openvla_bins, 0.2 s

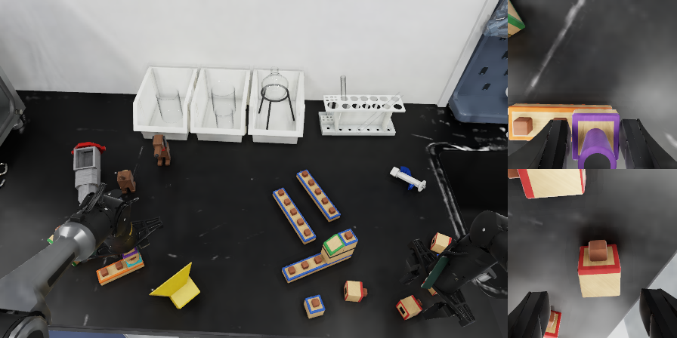R 320 247 714, -27 68 69, 35 73 -59, 55. L -268 169 781, -14 44 88, 87 -36 32, 31. Camera 766, 0 -65 -76

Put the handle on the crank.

128 128 128 128 128 128 144 128 124 127 130 128 127 0
